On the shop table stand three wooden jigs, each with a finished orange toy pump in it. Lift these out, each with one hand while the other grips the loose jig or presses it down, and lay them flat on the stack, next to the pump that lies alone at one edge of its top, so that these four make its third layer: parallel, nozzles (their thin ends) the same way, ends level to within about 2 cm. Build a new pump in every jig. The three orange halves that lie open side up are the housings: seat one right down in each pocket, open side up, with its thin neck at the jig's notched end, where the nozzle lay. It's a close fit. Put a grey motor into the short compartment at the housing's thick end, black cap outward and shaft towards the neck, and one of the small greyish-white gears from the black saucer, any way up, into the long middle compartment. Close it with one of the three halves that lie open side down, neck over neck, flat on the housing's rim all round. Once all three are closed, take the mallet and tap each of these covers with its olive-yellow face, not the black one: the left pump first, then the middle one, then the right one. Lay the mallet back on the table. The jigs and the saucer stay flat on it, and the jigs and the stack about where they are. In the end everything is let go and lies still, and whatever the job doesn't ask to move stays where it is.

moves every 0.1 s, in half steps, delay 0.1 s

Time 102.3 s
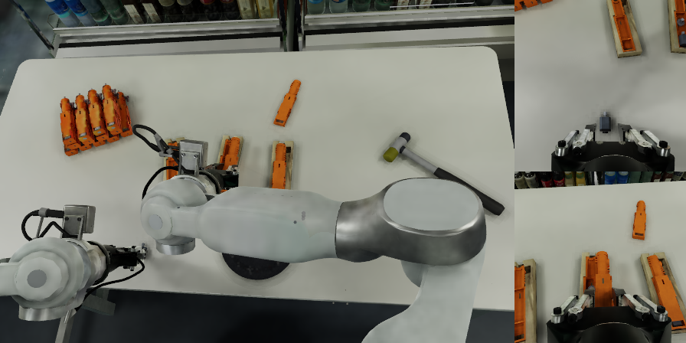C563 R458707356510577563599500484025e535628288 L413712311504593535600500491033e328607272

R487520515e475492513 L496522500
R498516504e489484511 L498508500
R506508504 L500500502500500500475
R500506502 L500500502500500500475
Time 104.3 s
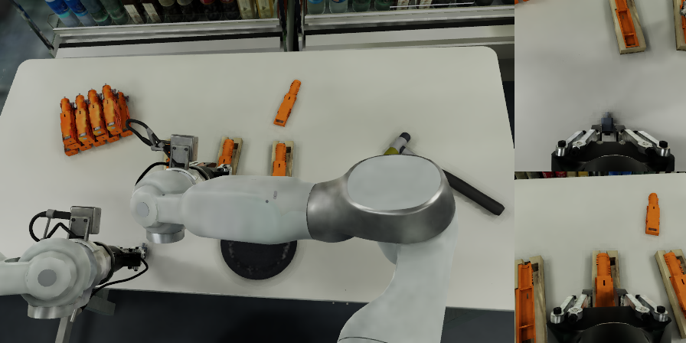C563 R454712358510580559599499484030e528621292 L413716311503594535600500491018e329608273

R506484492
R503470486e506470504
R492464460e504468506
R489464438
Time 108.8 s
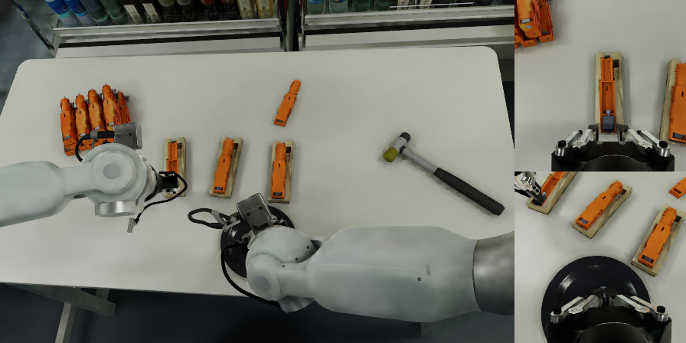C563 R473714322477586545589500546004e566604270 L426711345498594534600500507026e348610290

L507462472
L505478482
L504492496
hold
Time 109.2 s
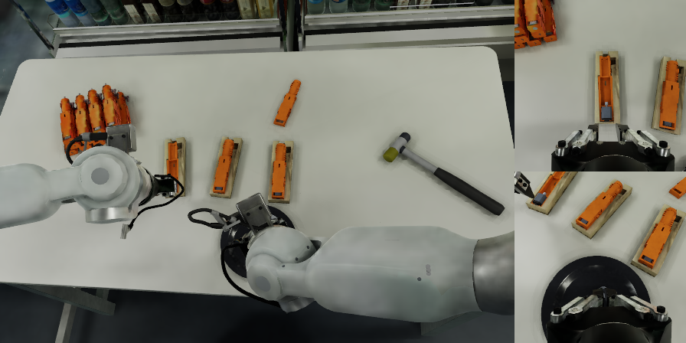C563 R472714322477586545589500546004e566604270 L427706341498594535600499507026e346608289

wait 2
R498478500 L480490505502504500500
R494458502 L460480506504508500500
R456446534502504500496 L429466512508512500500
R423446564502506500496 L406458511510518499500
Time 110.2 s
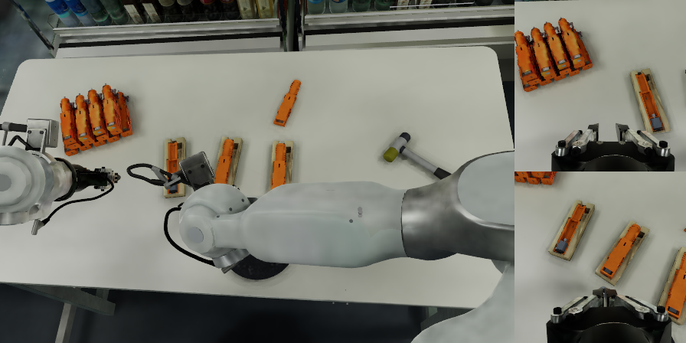C563 R451703336479587545591500541004e548604284 L398695346507589544599499486026e323600265

R404512581502508500496 L376510510510520497500
R408520581502508500496e400548537 L376518512510516499500
R433520560500508500496e425548522 L406520505506512500500
R454514544500506500496 L430516502502508500500
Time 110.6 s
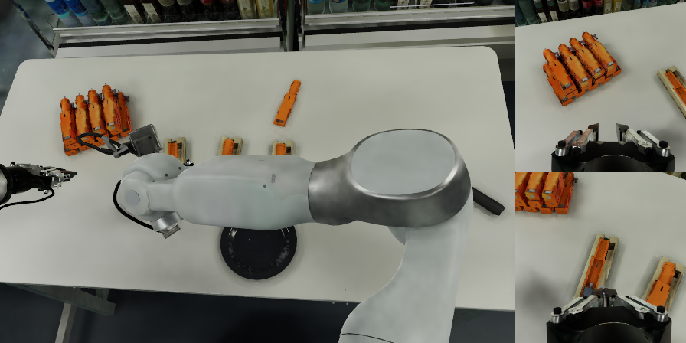C563 R430706350481587546593500538004e528611294 L375695349515585551596500471026e313600244

R479504525 L468510500
R495498510 L484506499
R502498504 L500504498
R502498504 L502504498
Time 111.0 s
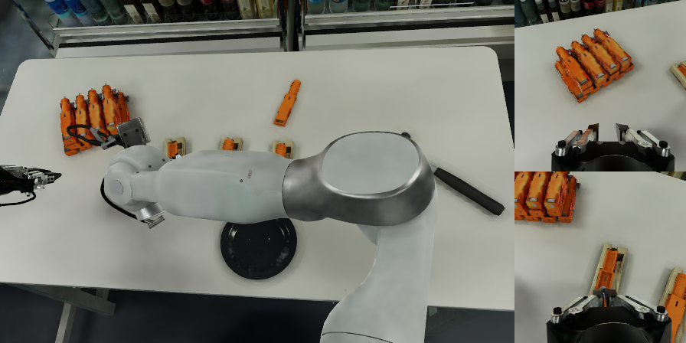C563 R426707355482587547593500536004e522614296 L368696350517584551595500468026e311600239

R502496504 L502504498
R500496502 L500504498
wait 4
R497508516
R494516530
R497524524
R502532508
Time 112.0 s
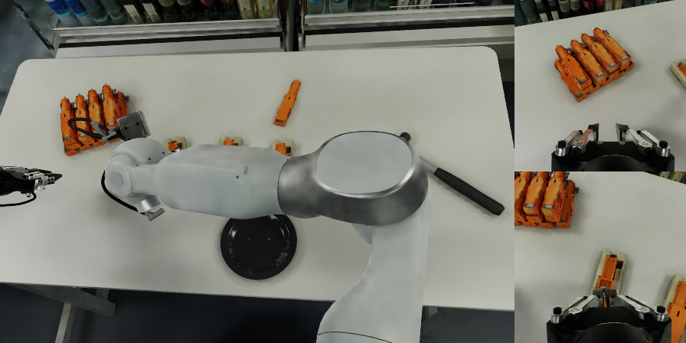C563 R425708359482586547593500536004e520615296 L368697349517585551595500468026e311600240

R502532498
R500526498e500526496
R498516498e502522496
R500512494
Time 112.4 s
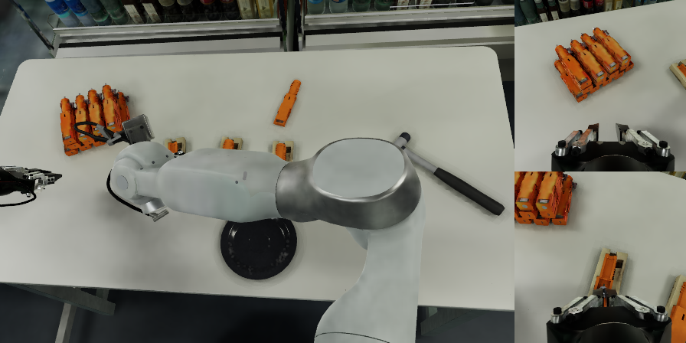C563 R425712360482586547593500536004e519618296 L368697349517585551595500468026e311600240

R500508496500500500514
R500502498500500500506
hold
R500504498
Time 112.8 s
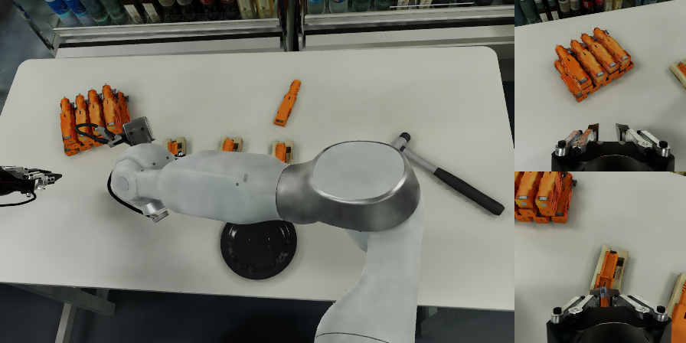C563 R425713359482586547593500536011e519619296 L368697349517585551595500468026e311600240

hold
hold
R502482494
R503466488
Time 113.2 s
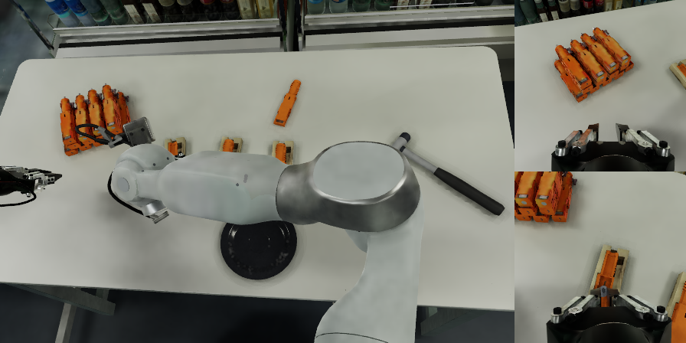C563 R426713359482587547593500536010e520619296 L368697349517585551595500468026e311600240

R505458482
R509460474
R505476482
R500488496
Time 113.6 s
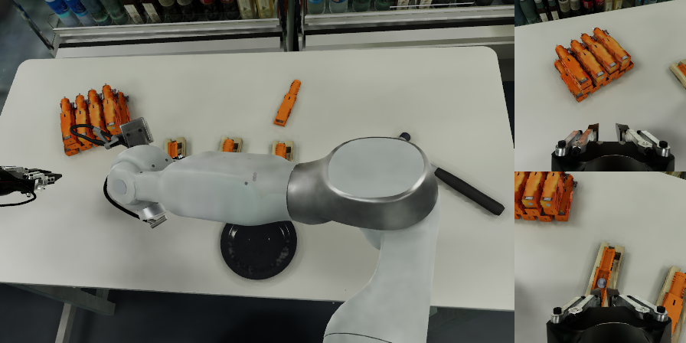C563 R427707354482587547593500536010e523616295 L368697349517585551595500468026e311600240

R500496502
R500496502
R500496502
R500496502
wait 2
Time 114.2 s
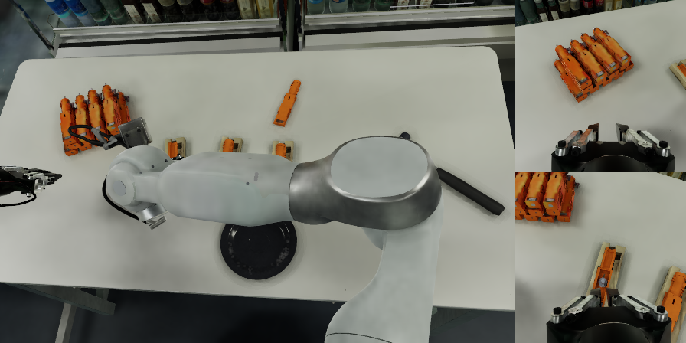C563 R427706354482587547593500536010e524615295 L368697349517585551595500468026e311600240

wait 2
R523494517502508500505
R546486532504516500505
R583476556506528500515
R606468571508536500513
R620472582508540500521e543516482
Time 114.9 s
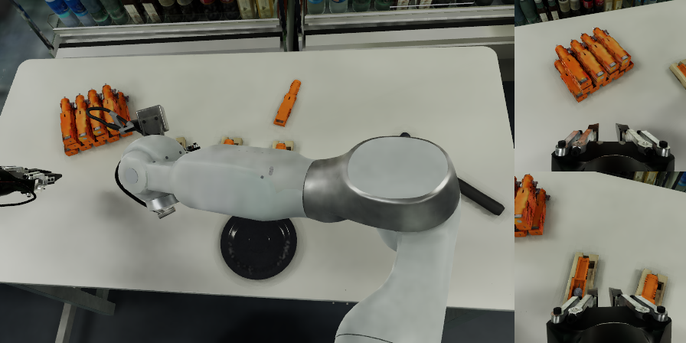C563 R439703362490585552598499521021e528615294 L368697349517585551595500468026e311600240

R623482586508542502516e535528480
R626508584506544502510
R628522581506544500500
R626534580508542500500
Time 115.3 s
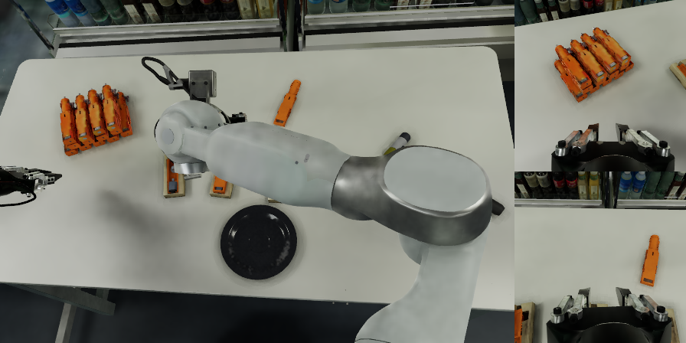C563 R465700379506582557600499491039e535618291 L368697349517585551595500468026e311600240

R624542578508542498500e492544492
R597540557504532498500e486542495
R566534539502524502500
R529516521502510500500
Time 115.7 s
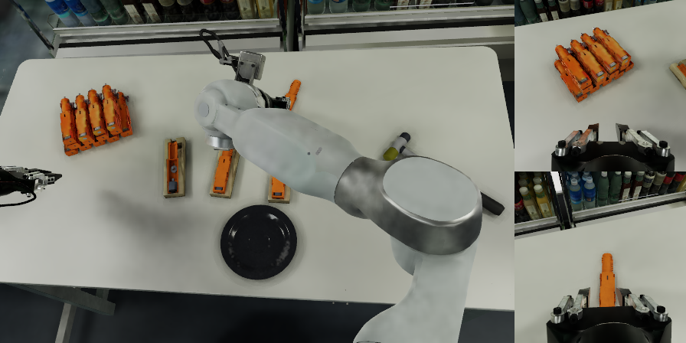C563 R487706393521579558594500466039e534624290 L368697349517585551595500468026e311600240

R510508505
R496506498
R496506498
R496506498
R496506498
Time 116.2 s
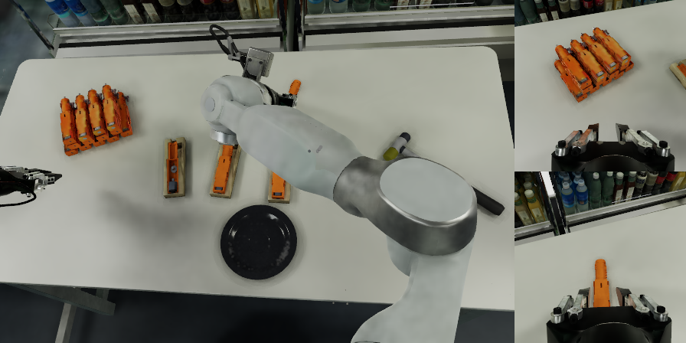C563 R489707395523578558593500463039e533625290 L368697349517585551595500468026e311600240

R498504498
hold
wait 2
R505518510
R507534522
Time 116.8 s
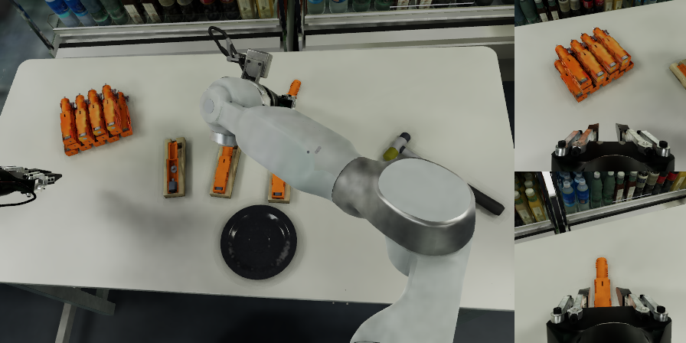C563 R489708395523578558593500463039e532625290 L368697349517585551595500468026e311600240

R511540513
R508536506
R504520502
R502506500
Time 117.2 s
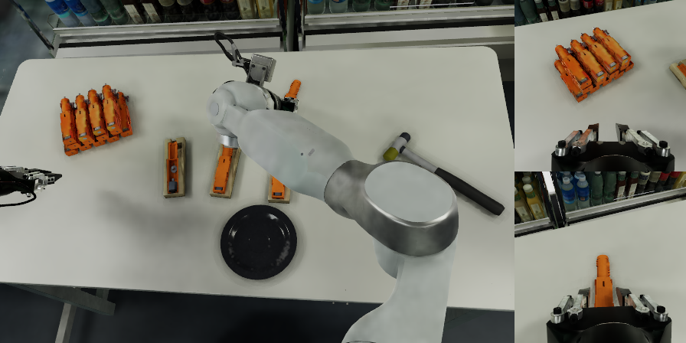C563 R490715398523578558593500463039e529628290 L368697349517585551595500468026e311600240

R500498502500500502472
R500496502500500502472
R502496500500500500481
R502498500500500500488
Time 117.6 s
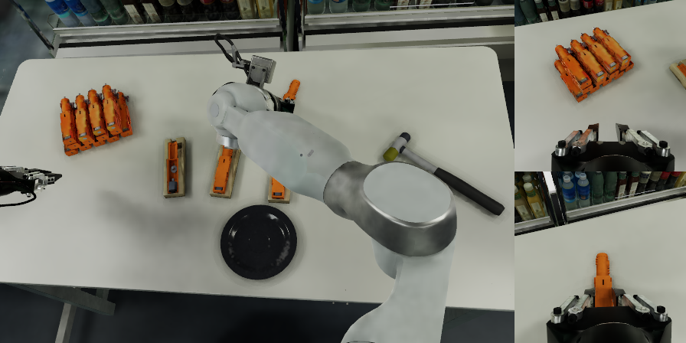C563 R490716398523579558593500464025e529628290 L368697349517585551595500468026e311600240

R502498500500500500488
R500498502500500500488
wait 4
R500478500
R498456498
R461442474502492500490
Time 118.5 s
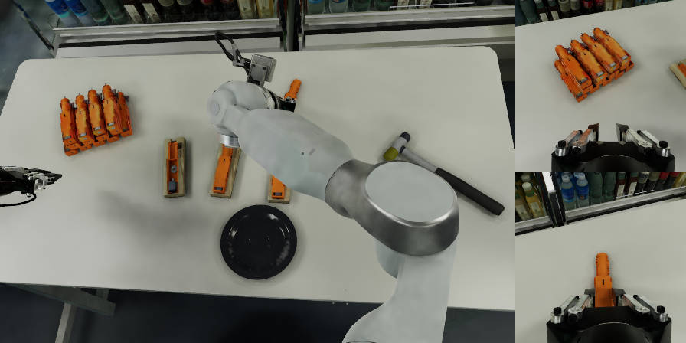C563 R490713397523579557593499463025e530627290 L368697349517585551595500468026e311600240

R425446446500482500490
R396456425500476502490
R392460420500474502490e514506493
R392474418500474500490e504514494
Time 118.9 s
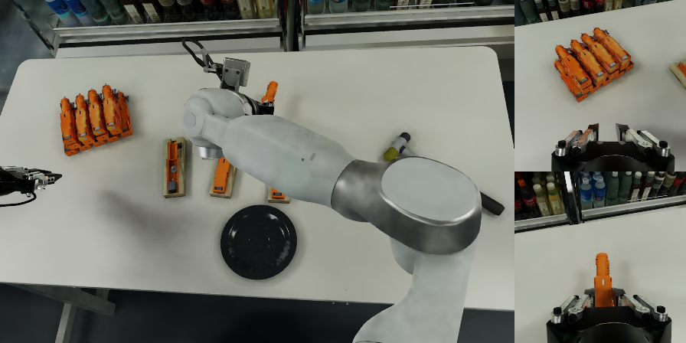C563 R476703387517579560597499474025e533624290 L368697349517585551595500468026e311600240

R389488414500474502490
R387508412500472500490
R387518410500472500490
R395530413498476500490
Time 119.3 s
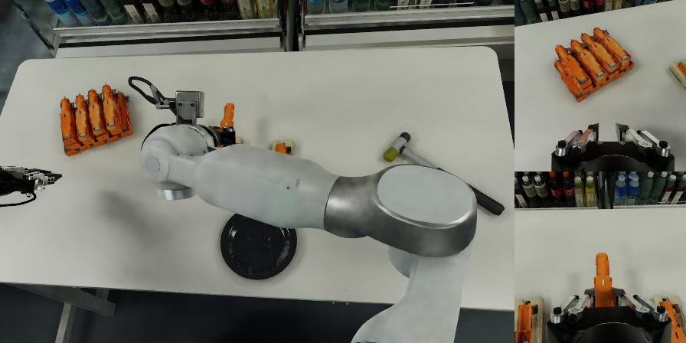C563 R455700371505578562600499492025e532626290 L368697349517585551595500468026e311600240

R402534419498476500490
R425528438498482500490
R447522453498488500490
R475510477
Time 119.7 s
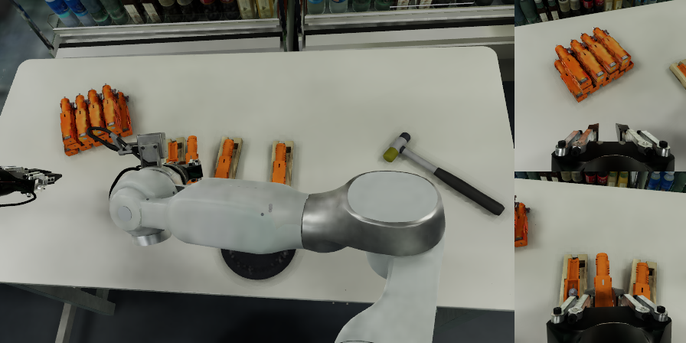C563 R437705357497579562600499507025e526630291 L368697349517585551595500468026e311600240

R489506489
R498504498
hold
R498502496
R498502496
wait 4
R477504511502500500490
R455508524
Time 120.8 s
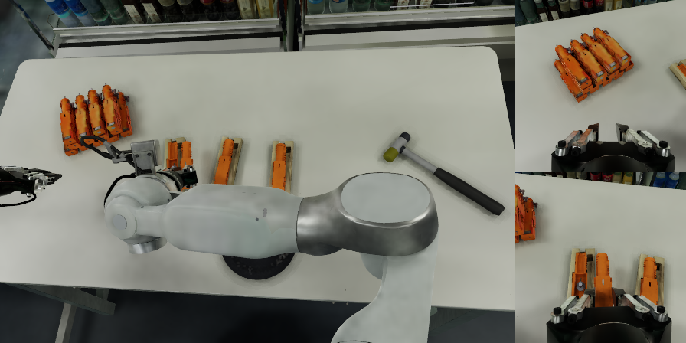C563 R434706355496579562600499508025e524631291 L368697349517585551595500468026e311600240

R455516526502502500490
R467518526
R485518513
R498514506
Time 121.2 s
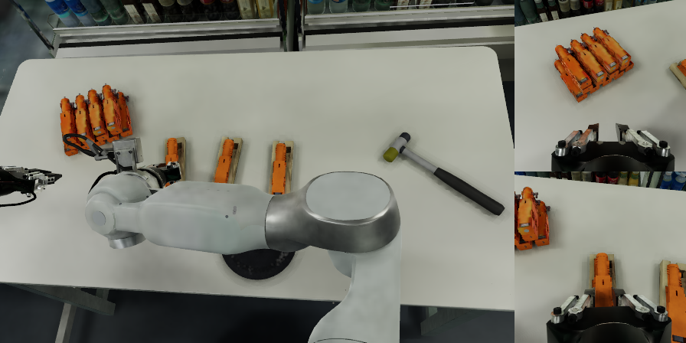C563 R426709359496578563600499508025e515633293 L368697349517585551595500468026e311600240

R504512504
R504510504
R502506502
R502504500
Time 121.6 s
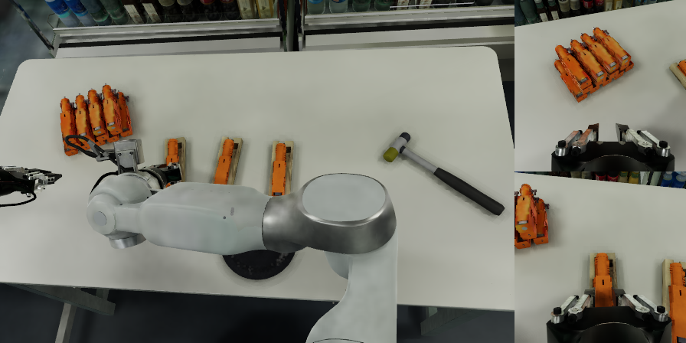C563 R426711359496578563600499508025e514633292 L368697349517585551595500468026e311600240

R500504500
R500504500
R500502500498500500514
R502502502496498500505
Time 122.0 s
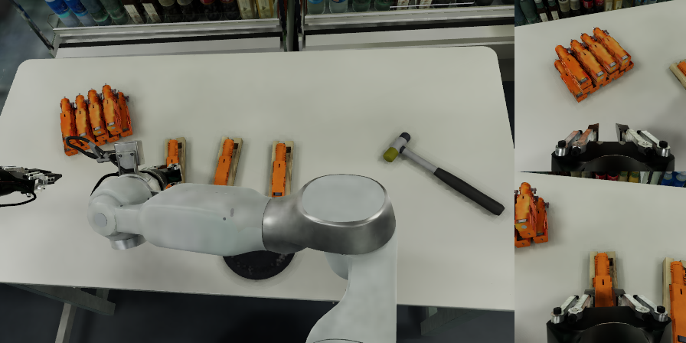C563 R426712359496578562600499508025e514634292 L368697349517585551595500468026e311600240

R498500502
R496496502
R494498500
R492498498
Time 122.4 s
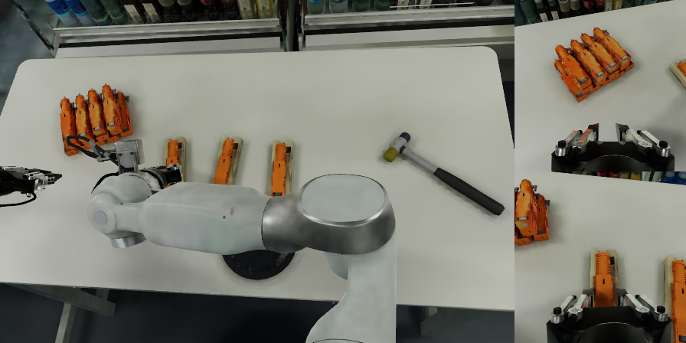C563 R425712359496579561600499508029e514634292 L368697349517585551595500468026e311600240

R496498498
R496498496
R498498496
hold
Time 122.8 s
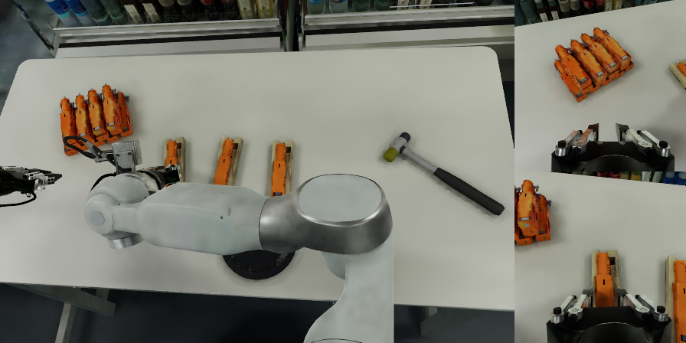C563 R425712359496579562600499508029e513634292 L368697349517585551595500468026e311600240

R502498498500500500505
R506498500500500500505
R506484494
R505470490
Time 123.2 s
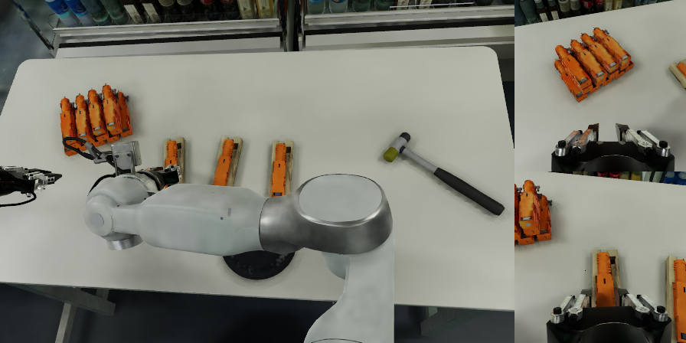C563 R425712358496579562600499508033e514634292 L368697349517585551595500468026e311600240

R502462462
R505464436
R501474436
R497480450
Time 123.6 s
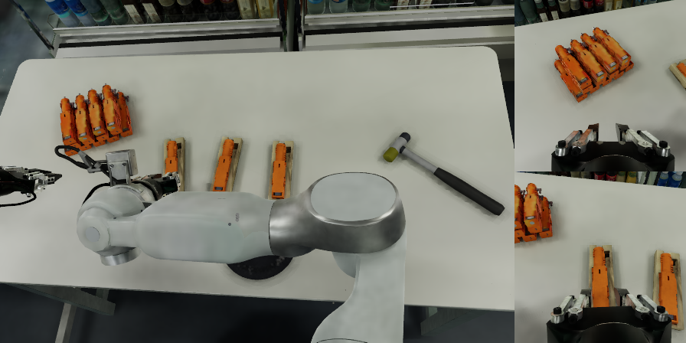C563 R426705350497578562600498508033e517632292 L368697349517585551595500468026e311600240

R501488476e506482506
R500496492e502482506
R502496504
hold
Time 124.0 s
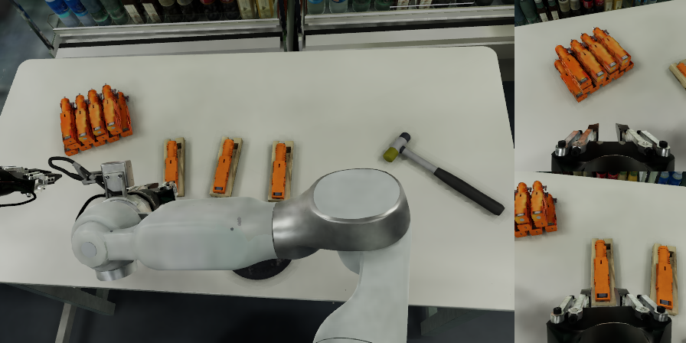C563 R426703345496579562600499508033e518630293 L368697349517585551595500468026e311600240

hold
hold
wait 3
R526498499498496500500
R550494499496492502500
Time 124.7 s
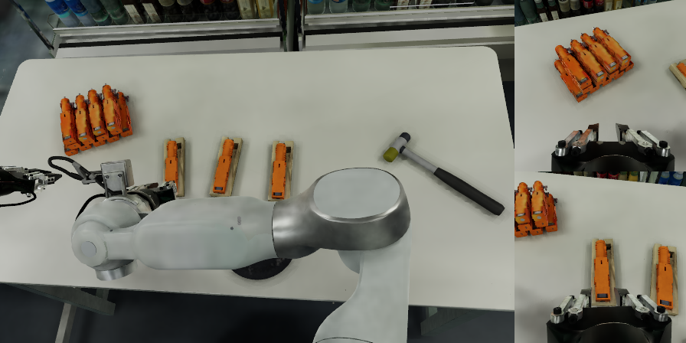C563 R427703345495579561600499509033e520629292 L368697349517585551595500468026e311600240

R592486501494486504500
R618482496492482504500
R640478499490482505500
R636476495490478507500
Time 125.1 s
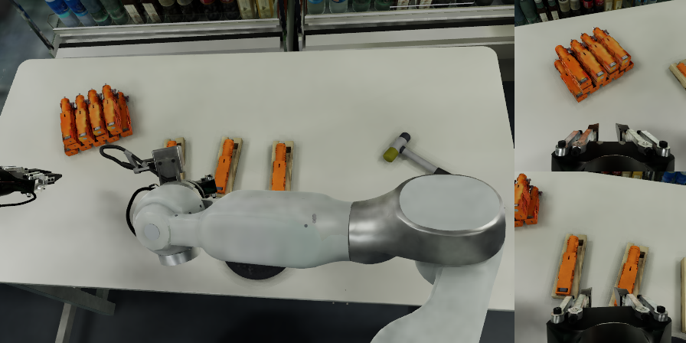C563 R447701345487582556598502520033e543623284 L368697349517585551595500468026e311600240

R642478499492480506500
R642482497492480506500e614460388
R644486499490480505500e594462389
R646488502490482505500
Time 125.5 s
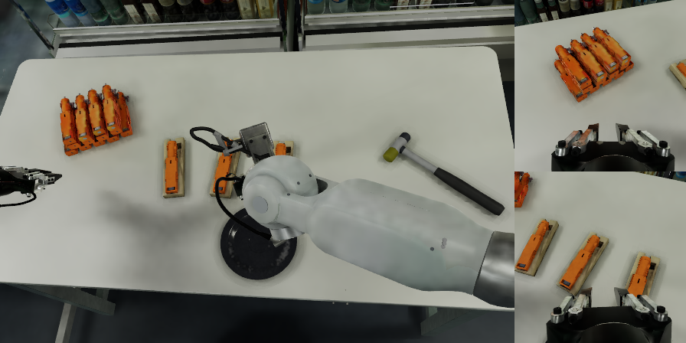C563 R475698343473585546593510537033e569613264 L368697349517585551595500468026e311600240

R649494506492482504500
R652502504490482505500
R652506504490484505500
R661508510492484500500
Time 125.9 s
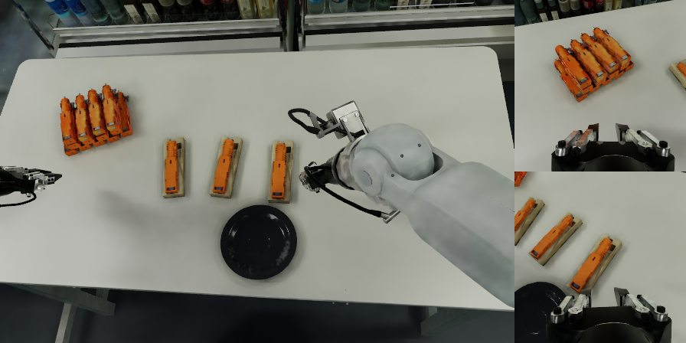C563 R503697342461586534584518551033e580604247 L368697349517585551595500468026e311600240

R659516506490484503500
R657518506490484505500e498480504
R659520508492484502500e489484525
R659524508492482500500
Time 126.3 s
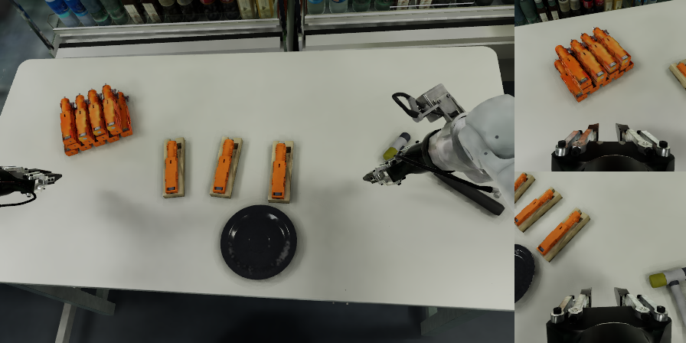C563 R532700342453586521574525562033e581599245 L368697349517585551595500468026e311600240

R653522508490484503500
R653526506490484501500
R622526504492488498500
R594522503494494498500
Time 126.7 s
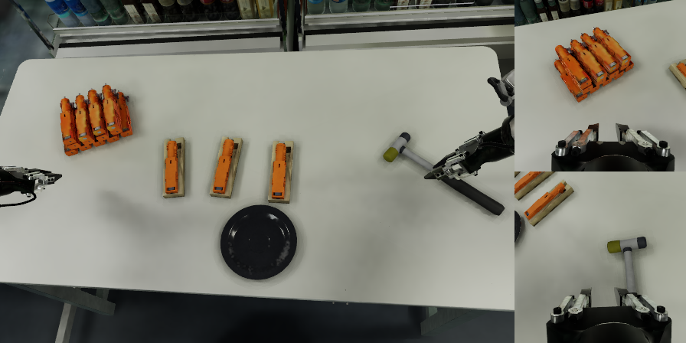C563 R560703342448585509563532571033e576601256 L368697349517585551595500468026e311600240

R550514501
R522508501
hold
hold
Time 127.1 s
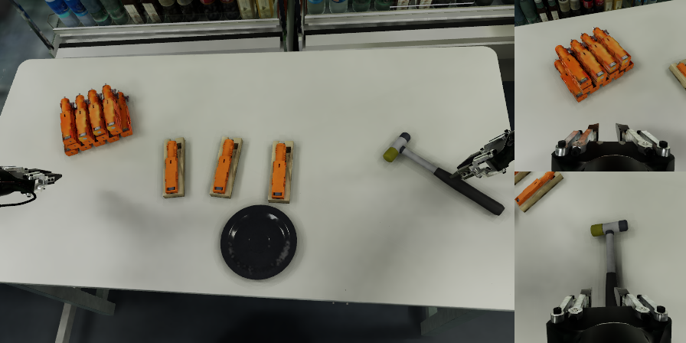C563 R568705342448585506562533571033e571606263 L368697349517585551595500468026e311600240

hold
hold
R499522512
R495540522500504500500
R491544518
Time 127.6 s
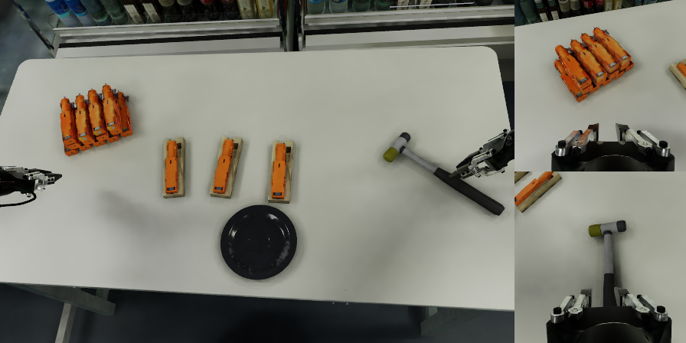C563 R568707344448585506562533571033e570607264 L368697349517585551595500468026e311600240

R493534510
R490528507
R486526503
R490516501
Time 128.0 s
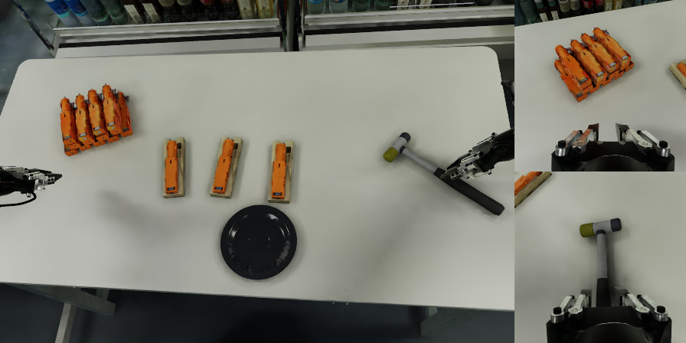C563 R566714346449586507564533570033e567612268 L368697349517585551595500468026e311600240

R492506500
R494502502500500500473
R496502500500500500473
R498500500500500500483
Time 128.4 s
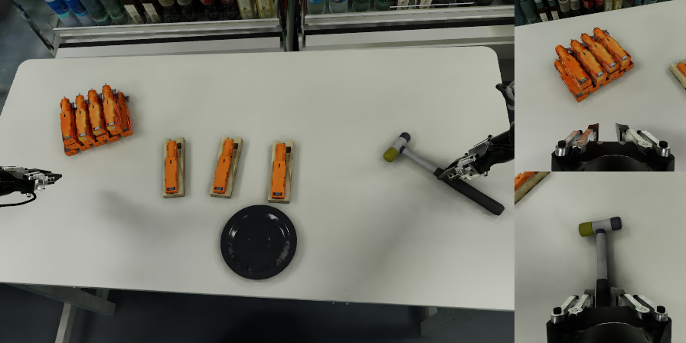C563 R566715346449586507564532570023e566613268 L368697349517585551595500468026e311600240

R498500500500500500487
R498500500500500500487
R498500500500498500487
hold
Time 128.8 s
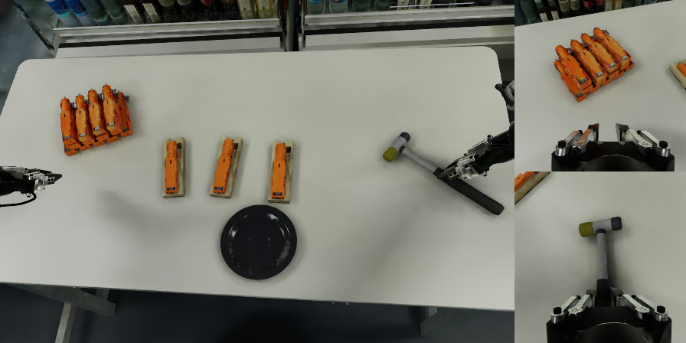C563 R565715346449586507564532570021e567613268 L368697349517585551595500468026e311600240

hold
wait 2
R500476500
R500452500
R456432510518494497490
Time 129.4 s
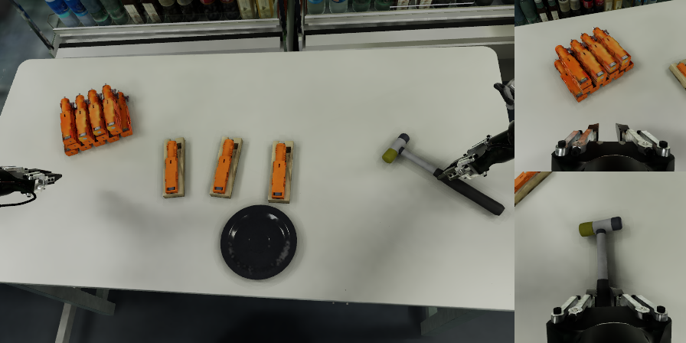C563 R565713346449586506563533570021e568610266 L368697349517585551595500468026e311600240

R415430516534486490490
R360436511544476492490
R336446512550472491490
R336452508550472489490
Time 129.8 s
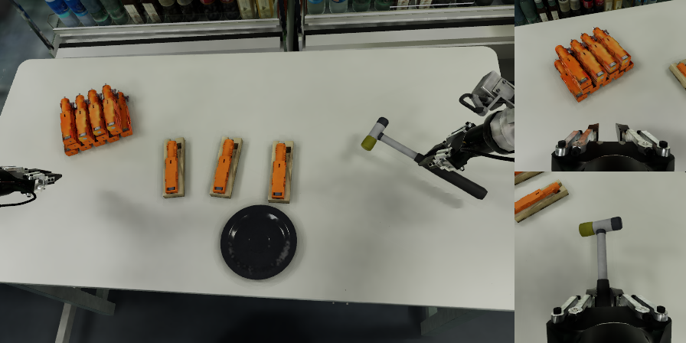C563 R551702350456587524559507581021e578599251 L368697349517585551595500468026e311600240

R340454510549474487490e521512445
R340456512551474487490e514520465
R340464508550474489490
R342478504549474487490
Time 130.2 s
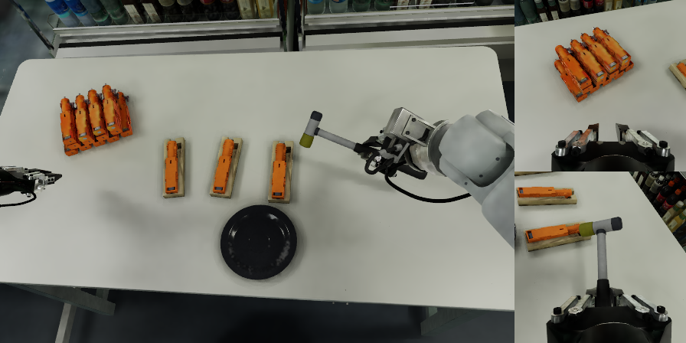C563 R521695354460578548543470585021e582600242 L368697349517585551595500468026e311600240

R346484508549474485490
R342492504547472486490
R348498504549474485490e471550560
R350506504549476485490e461564568
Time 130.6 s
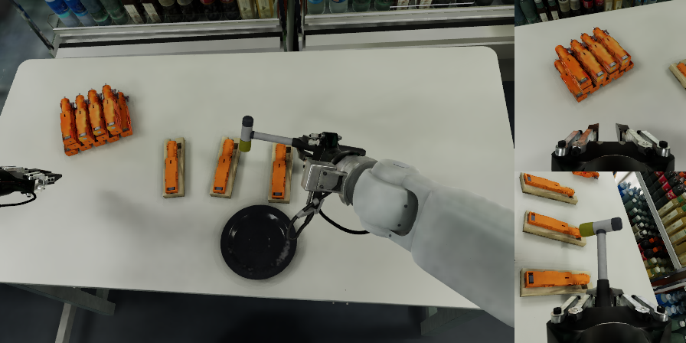C563 R492691357459561568522435572021e579604250 L368697349517585551595500468026e311600240

R350512504547476488490
R356510507547476488490
R368514511545478486490
R402514509533484488490
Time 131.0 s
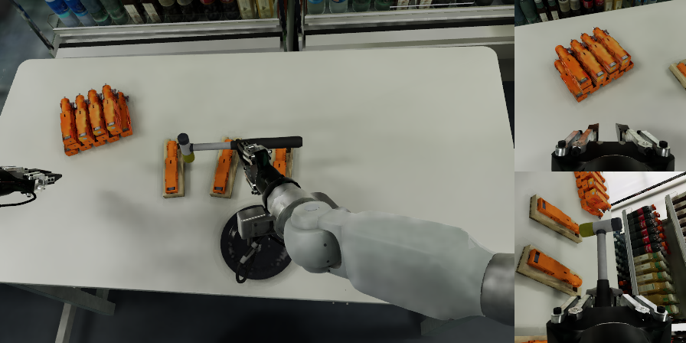C563 R462693359451539578503411546020e568616265 L368697349517585551595500468026e311600240

R430508508524490493490e456544532
R472500509514496497490e481528511
R492496506
R500490506
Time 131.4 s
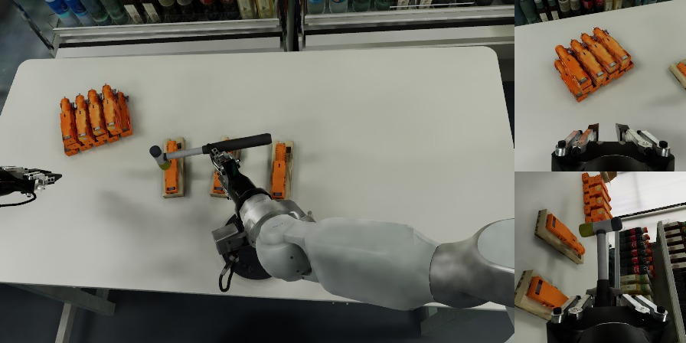C563 R450696360447531579496406534020e560623272 L368697349517585551595500468026e311600240

R498490504
R498490504
R498490504
R500492504
